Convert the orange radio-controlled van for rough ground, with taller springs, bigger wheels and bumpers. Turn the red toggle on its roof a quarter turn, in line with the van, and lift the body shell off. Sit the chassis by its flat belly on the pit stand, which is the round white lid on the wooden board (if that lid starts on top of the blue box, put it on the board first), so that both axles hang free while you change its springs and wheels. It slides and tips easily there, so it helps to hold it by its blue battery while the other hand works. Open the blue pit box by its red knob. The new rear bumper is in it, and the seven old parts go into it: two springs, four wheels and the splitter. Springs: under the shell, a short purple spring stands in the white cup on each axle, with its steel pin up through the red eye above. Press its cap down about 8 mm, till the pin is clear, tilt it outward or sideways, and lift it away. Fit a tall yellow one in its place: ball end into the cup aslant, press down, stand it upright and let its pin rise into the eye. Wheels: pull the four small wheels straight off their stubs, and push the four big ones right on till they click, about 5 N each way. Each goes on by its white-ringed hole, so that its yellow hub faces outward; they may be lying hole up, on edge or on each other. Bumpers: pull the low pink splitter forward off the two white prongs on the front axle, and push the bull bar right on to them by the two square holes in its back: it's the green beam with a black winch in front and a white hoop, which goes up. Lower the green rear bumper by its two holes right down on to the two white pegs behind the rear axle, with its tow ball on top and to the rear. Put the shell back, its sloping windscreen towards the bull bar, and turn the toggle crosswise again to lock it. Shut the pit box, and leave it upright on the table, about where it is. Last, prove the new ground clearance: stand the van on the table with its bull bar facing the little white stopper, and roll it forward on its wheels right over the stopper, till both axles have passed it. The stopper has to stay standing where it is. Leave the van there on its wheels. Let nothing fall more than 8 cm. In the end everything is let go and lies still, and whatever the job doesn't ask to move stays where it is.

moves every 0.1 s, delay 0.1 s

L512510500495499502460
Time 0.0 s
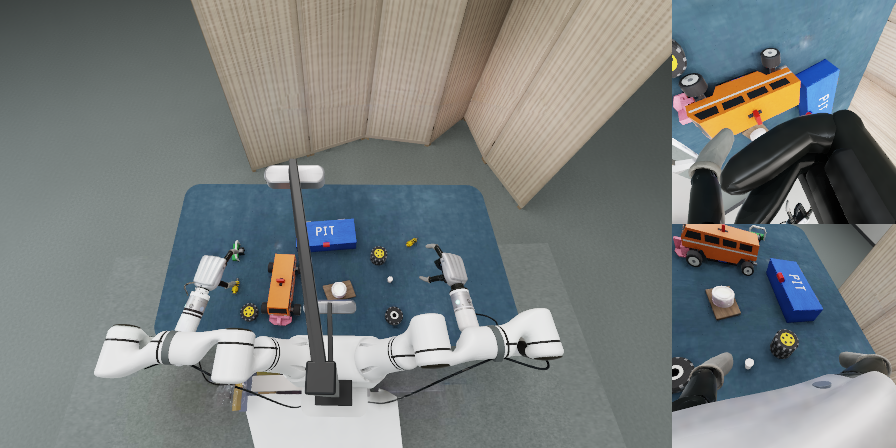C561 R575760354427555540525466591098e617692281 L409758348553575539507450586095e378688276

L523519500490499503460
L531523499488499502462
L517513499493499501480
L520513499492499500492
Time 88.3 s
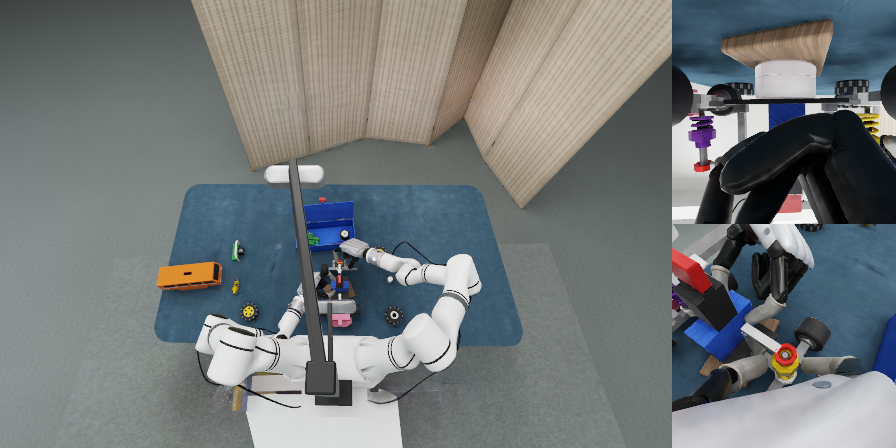C561 R501799368443569456442503581030e589715324 L495801345595532504496500600029e408743294

L497501502
L498501502
L498501502
L498501502
L497501502
L497501502
L498501502
L498501502
L498501502
L497501502
L497501502
L498501502
R512493505 L498501502
R524486510500500499500 L498501502
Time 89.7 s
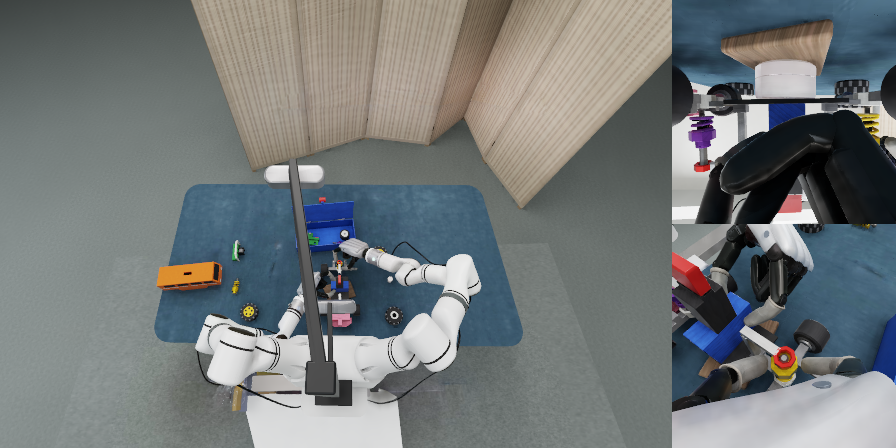C561 R501799368442568456442503581030e590714324 L495801345595532504496500600029e408743294

R532491512506500490500 L497501502
R529499510509501486500 L497501502
R515499500502503492500 L498501502
R514499500502504492540 L498501502
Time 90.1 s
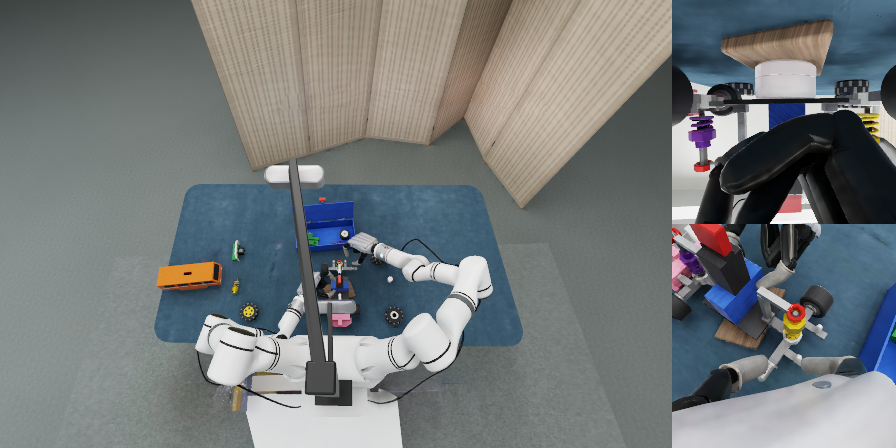C561 R512797372452580463442502581030e594709322 L495801345595532504496500600029e408743294

R520500503505504487540 L498501502
R528502508508506484535 L497501502
R529502508509505484521 L497501502
R525503505508504484511 L498501502
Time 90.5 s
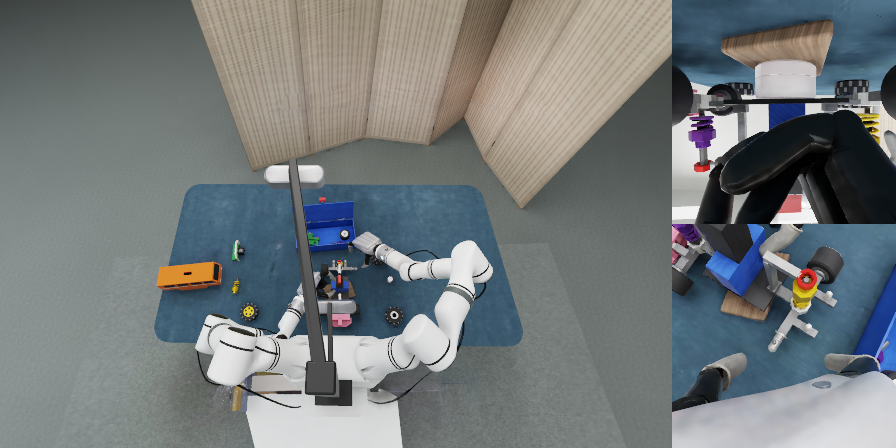C561 R520798374468591474446505584077e589698329 L495801345595532504496500600029e408743294

R522502506508503484500 L498501502
R519502505509503484500 L498501502
R517503504509503484500 L497501502
R514505502508503485500 L497501502
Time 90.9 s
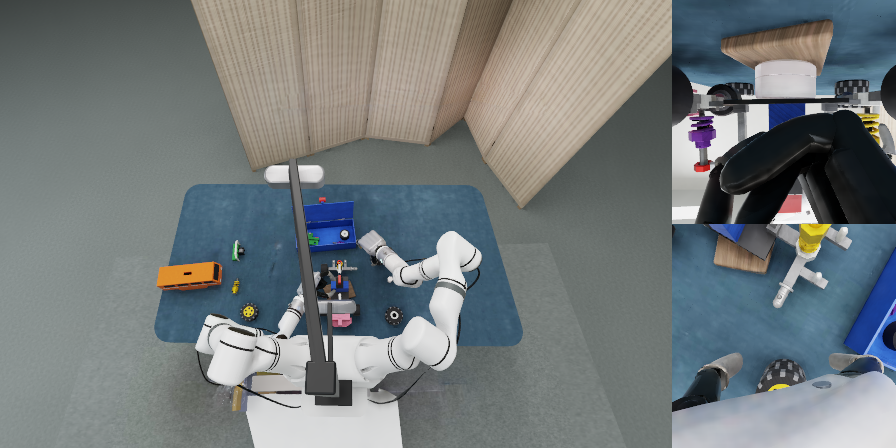C561 R530798377490599489451505587081e580694335 L495801345595532504496500600029e408743294

R513504503508503485500 L498501502
R511504503508503484500 L498501502
R510505503509503484500 L498501502
R509505503509503484500 L497501502
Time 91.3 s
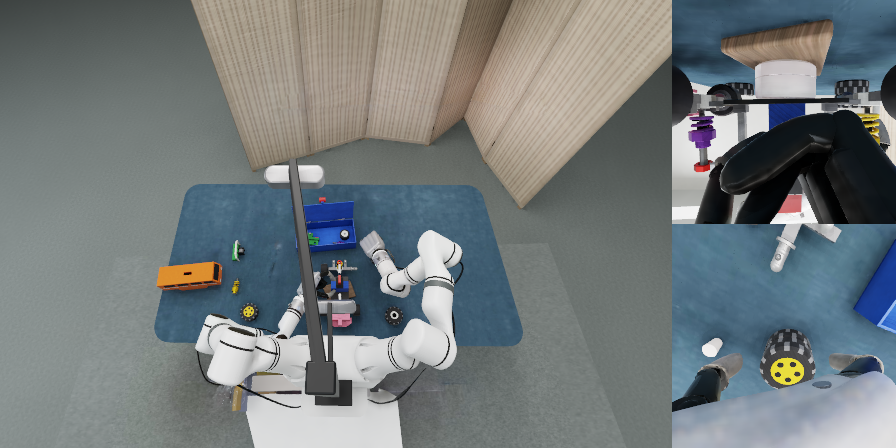C561 R535799379510599500455505589081e570697338 L495801345595532504496500600029e408743294

R508505503508503485500 L497501502
R504503502505501491500 L498501502
R503503502505501492500 L498501502
R506502504506502489500 L498501502
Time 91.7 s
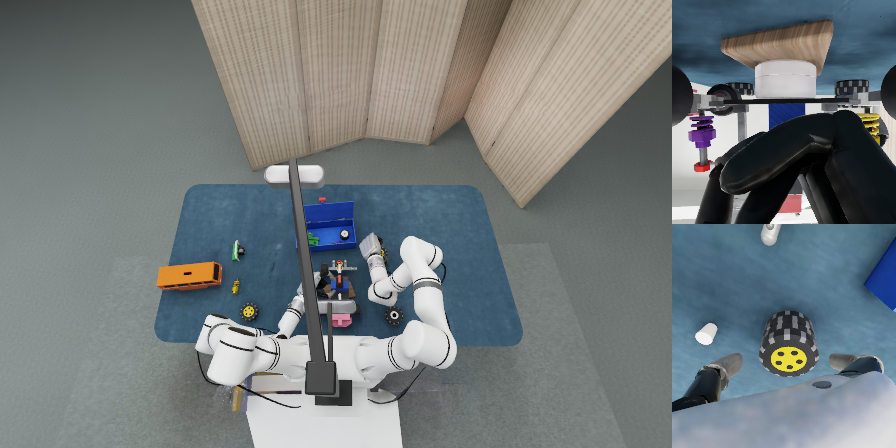C561 R539801381531594511459503591081e559706339 L495801345595532504496500600029e408743294

R503504502505502489500 L497501502
R503503503506502489500 L497501502
R503503503507501489500 L498501502
R503503502506501490500 L498501502
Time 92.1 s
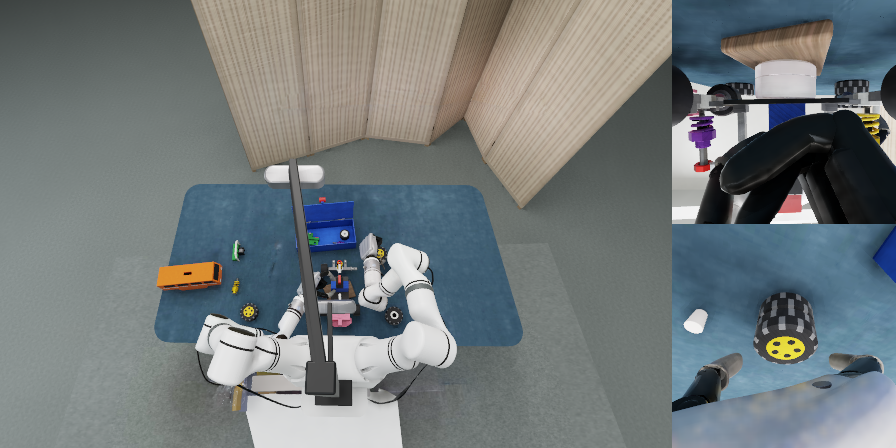C561 R541802383547586518462501592081e552713337 L495801345595532504496500600029e408743294

R501502501503501495500 L498501502
L497501502
L497501502
L498501502
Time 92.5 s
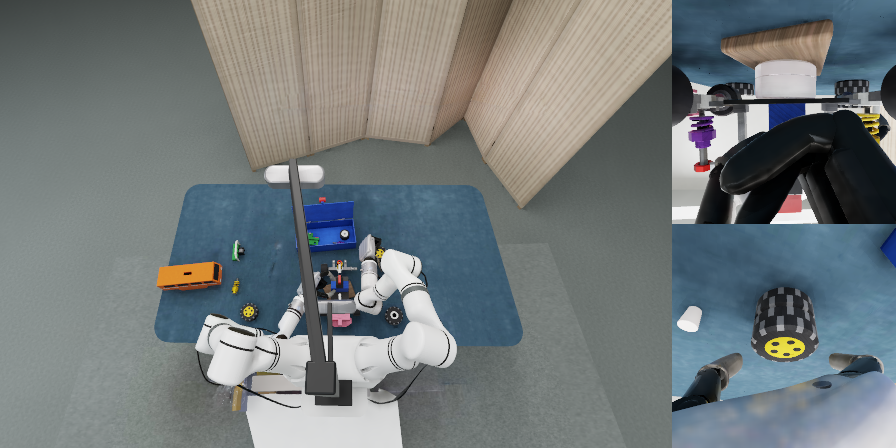C561 R541803383552582521463500593082e548718335 L495801345595532504496500600029e408743294

L498501502
L497501502
L497501502
L498501502
L498501502
L498501502
L497501502
L497501502
L498501502
R500505500 L498501502
R500510500 L497501502
R500512498 L497501502
R500510498 L498501502
R500508499 L498501502
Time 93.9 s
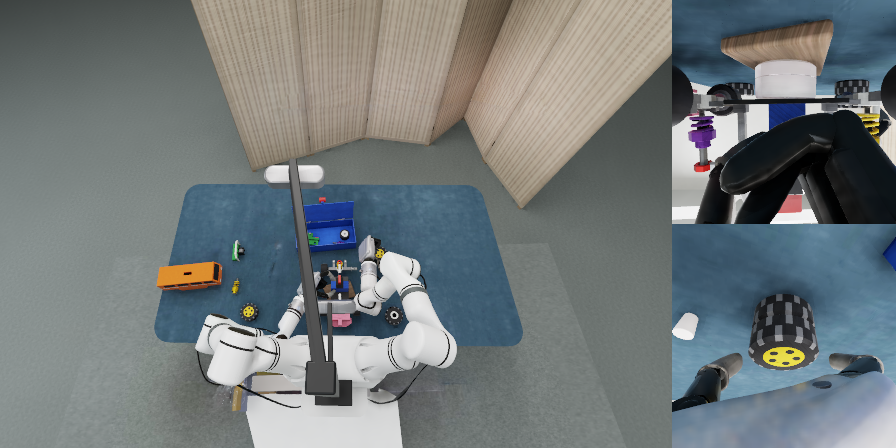C561 R541806383552583521463499593082e547720334 L495801345595532504496500600029e408743294

R500508500 L497501502
R500509500 L497501502
R500508499 L498501502
R500504499499499499460 L498501502
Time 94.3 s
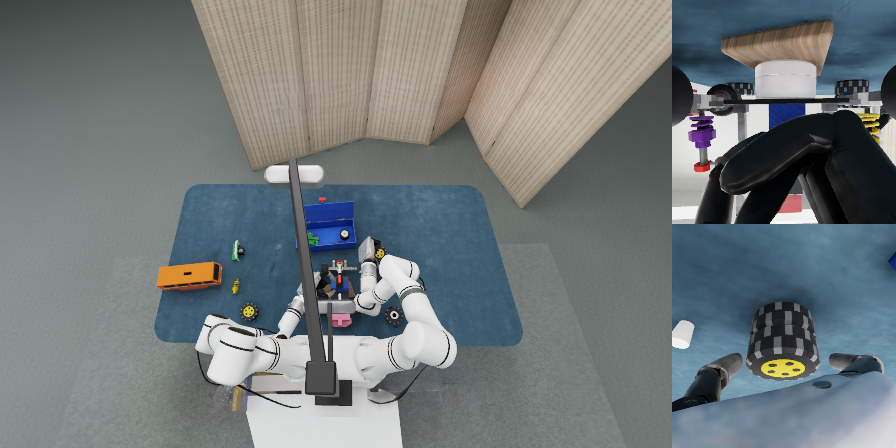C561 R541808384552582521463499593082e547722333 L495801345595532504496500600029e408743294

R500501499499499499460 L497501502
R500500500500499500460 L497501502
R501500500500500500460 L498501502
R501500500500500500460 L498501502
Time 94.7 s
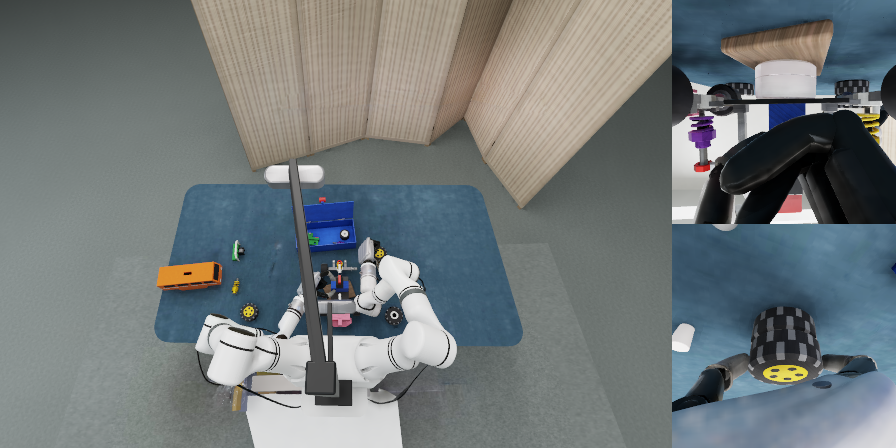C561 R541809383552583521462500593067e547722333 L495801345595532504496500600029e408743294

L497501502
L497501502
L498501502
L498501502
L497501502
L497501502
L498501502
L498501502
L497501502
L497501502
L498501502
L498501502
L497501502
R500490499 L497501502
R500480497500501502490 L498501502
R497478491499502509490 L498501502
R496483483497503516490 L497501502
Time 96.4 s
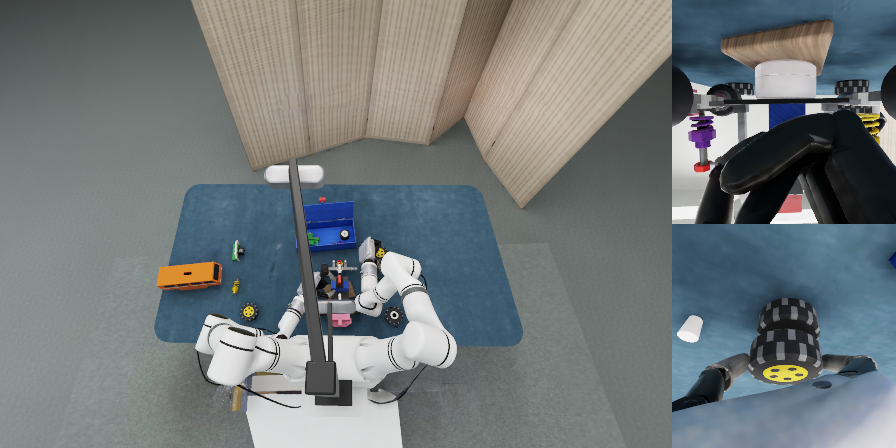C561 R541806382551583521463500593067e548720334 L495801345595532504496500600029e408743294

R496488481496503517490 L497501502
R496490483497504517490 L498501502
R495494486497504517490 L498501502
R495496490497503517490 L497501502
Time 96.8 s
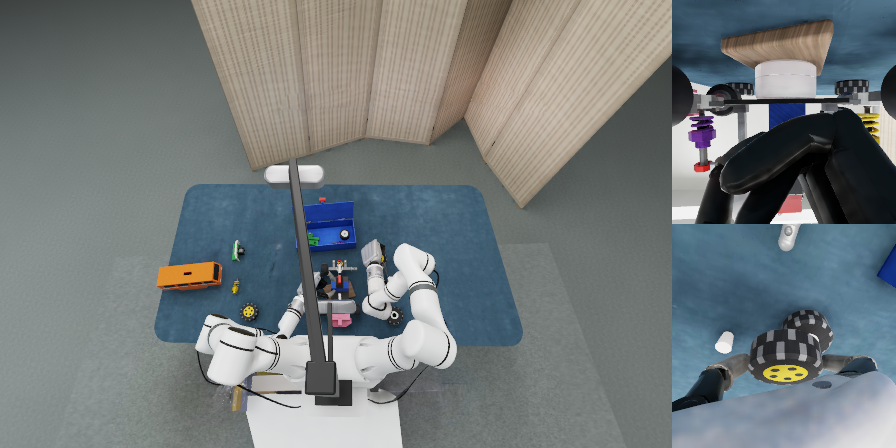C561 R539801374528595513469496595067e558713337 L495801345595532504496500600029e408743294

R495498493497503518490 L497501502
R495499494497503517490 L498501502
R496501495497503517490 L498501502
R495502496496503517490 L497501502
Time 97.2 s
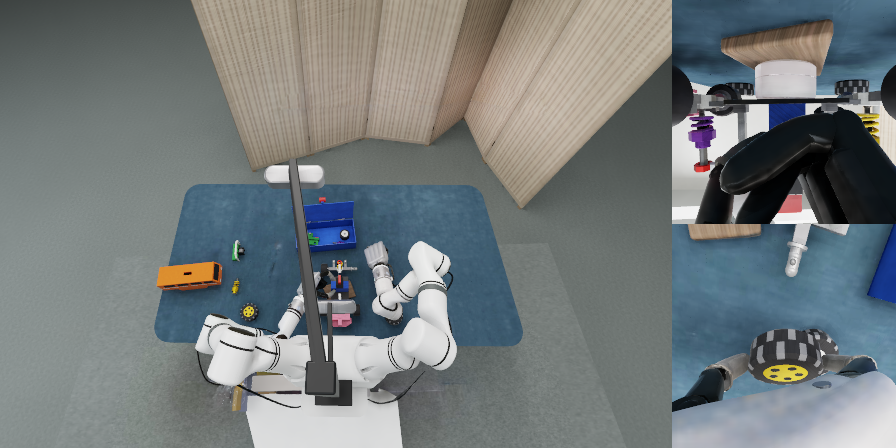C561 R537800370502600507475493597067e568711336 L495801345595532504496500600029e408743294

R496502497496503517490 L497501502
R495502499497503517490 L498501502
R495503499497503517490 L498501502
R495504500497503517490 L497501502
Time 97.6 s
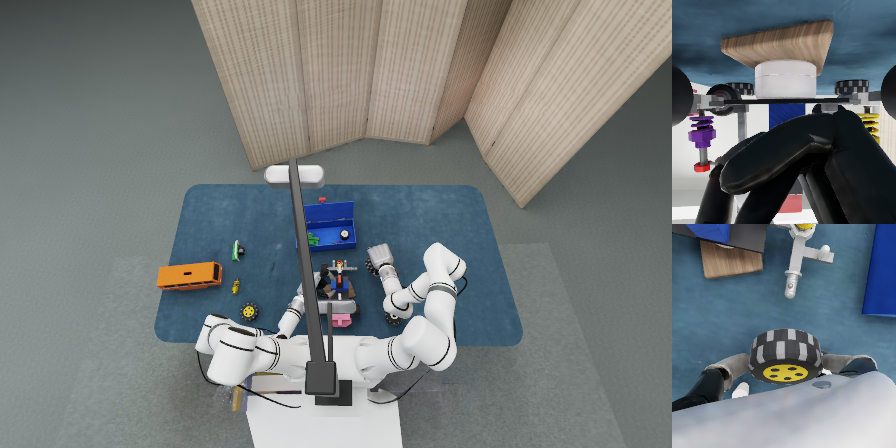C561 R534802369476597502482494598067e578710333 L495801345595532504496500600029e408743294

R496504500497503516490 L497501502
R496505500497503516490 L498501502
R496505500497503517490 L498501502
R496505501497503516490 L497501502
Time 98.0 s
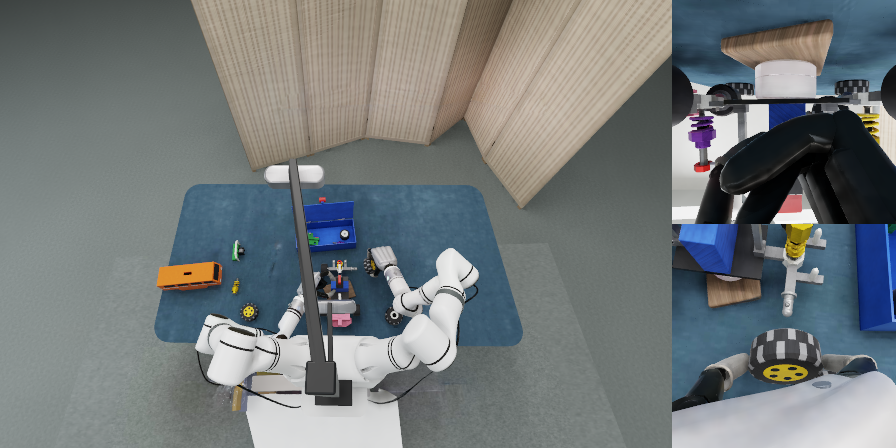C561 R532803368452588499490496599067e586711328 L495801345595532504496500600029e408743294

R496504501497502516490 L497501502
R495504501497502517490 L498501502
R496505500497503516490 L498501502
R494506500497503516490 L497501502
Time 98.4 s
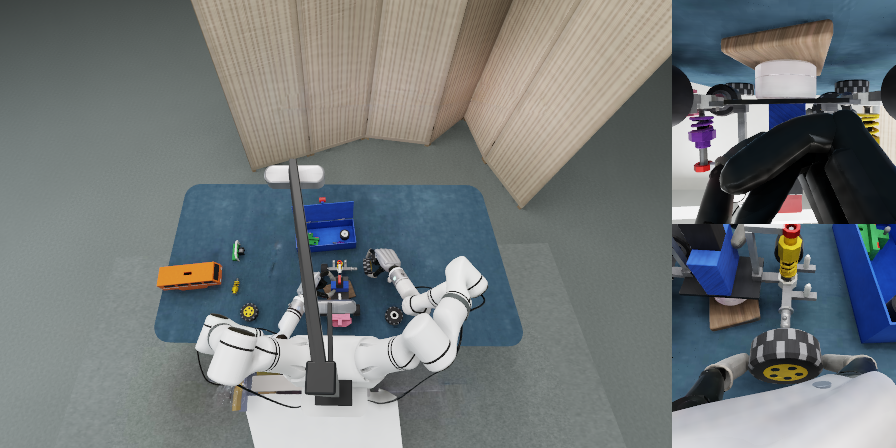C561 R530805368433575497495499600067e591714323 L495801345595532504496500600029e408743294

R492508499498501512490 L497501502
R493508499500500506490 L498501502
R492507499500500504490 L498501502
R493506500499500504490 L497501502
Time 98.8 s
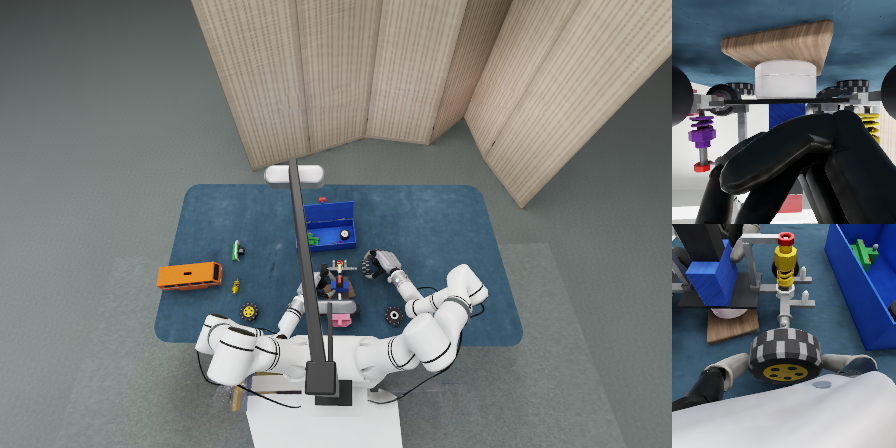C561 R528808368421561498498501600067e592719319 L495801345595532504496500600029e408743294

R494506500499501504490 L497501502
R494506500500501504490 L498501502
R494504499 L498501502
R496502500 L497501502
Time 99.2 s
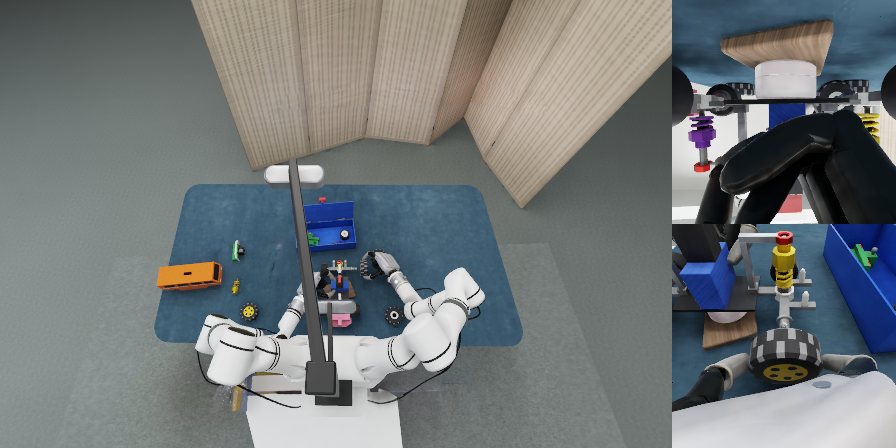C561 R526810368418557498499502600067e591723318 L495801345595532504496500600029e408743294

R497501500 L497501502
R498500501 L498501502
L498501502
L497501502
L497501502
L498501502
L498501502
L497501502
L497501502
L498501502
L498501502
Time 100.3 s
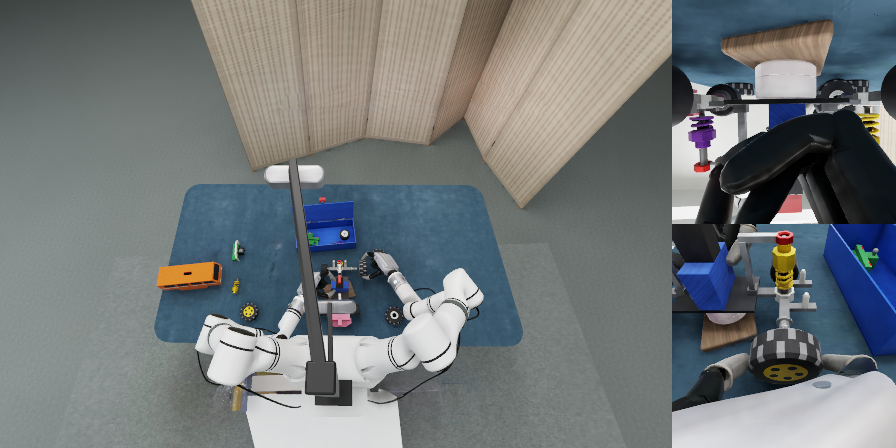C561 R526810368418557498499502600067e591723317 L495801345595532504496500600029e408743294

L497501502
R496500499 L497501502
R492500499 L498501502
R490499499 L498501502
R490499500 L497501502
R490499500 L497501502
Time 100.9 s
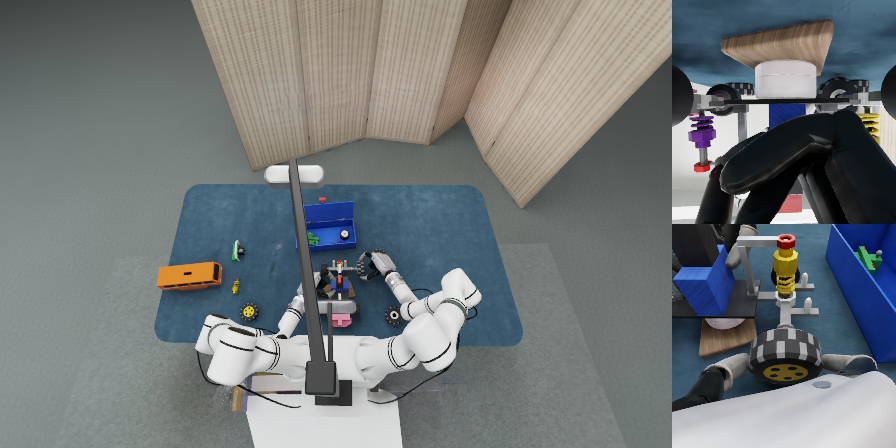C561 R523810367418557498499502600067e590724318 L495801345595532504496500600029e408743294

R490499500 L498501502
R491499500 L498501502
R492500500 L497501502
R492500499 L497501502
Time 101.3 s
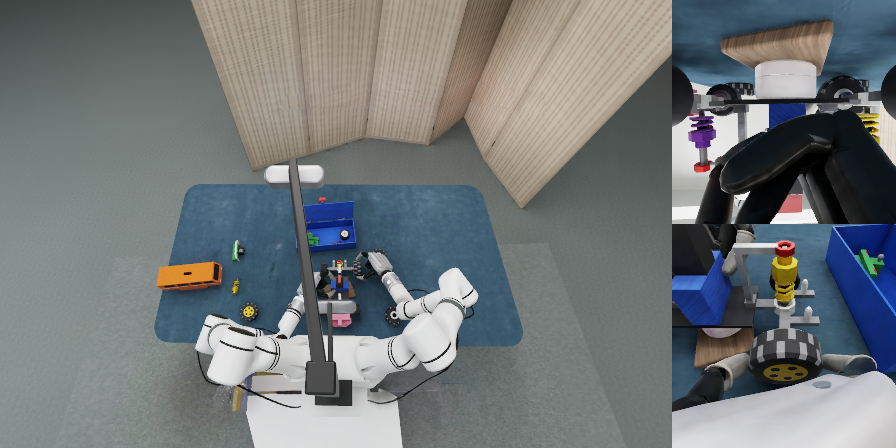C561 R519810368418557498499502600067e588725318 L495801345595532504496500600029e408743294

R493500500 L498501502
R495499500 L498501502
R496499500 L498501501
R496499499 L498501501
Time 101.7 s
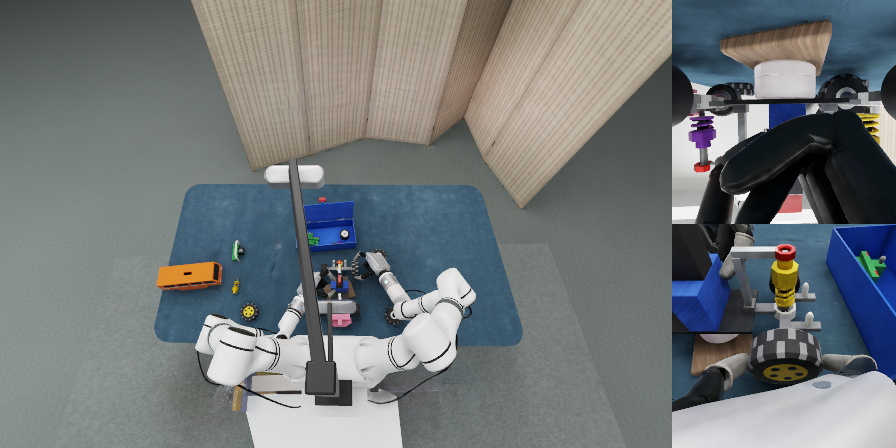C561 R518811368418557498499502600067e587726319 L494801346595532504495500600029e408743294

R497499499 L498501501
R497499499 L498501501
R497499499 L498501501
R497499499 L498501501
R497499499 L498501501
R497499499 L498501501
R497499499 L498501501
R498499499
R498499499
R498499499
R498499499
R498499499
R498499499
R498499499
R498499499500499501527
R498499499500499501527
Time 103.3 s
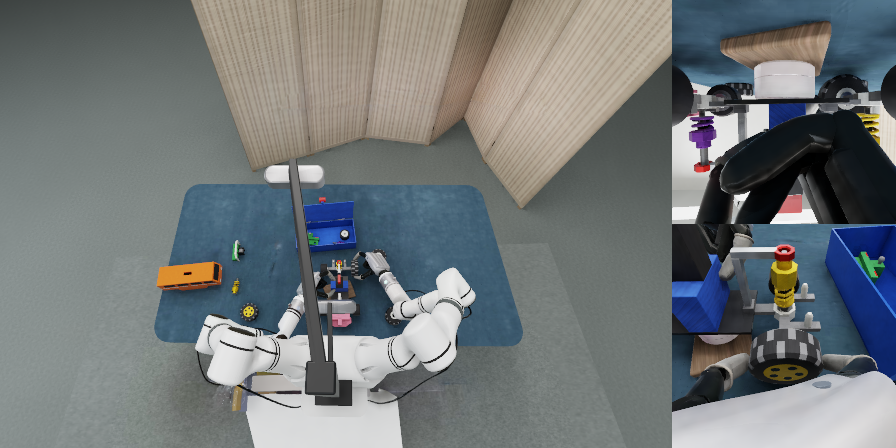C561 R517810368418557499500502600067e587726319 L494801346595532505495500600029e408743294

R498500499500499500521
R504502501499501499506
R504501501
R503501501
